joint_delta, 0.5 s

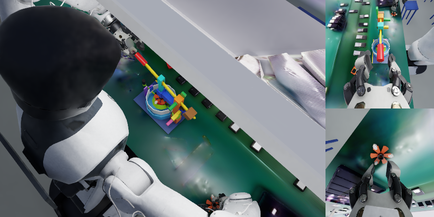R joints 74 -34 -131 -103 -120 -9 -29, 185 -538 65, -9 7 -99, 62 78 0, 34. L joints -71 -76 101 -112 21 -36 65, 354 141 355, 2 -85 -53, -100 -1 -1, 46. Camera 54 -318 1131, 24 25 -94, 71 -70 0

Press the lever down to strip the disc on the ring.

R500500500500500500500501 L539476464490452531476454
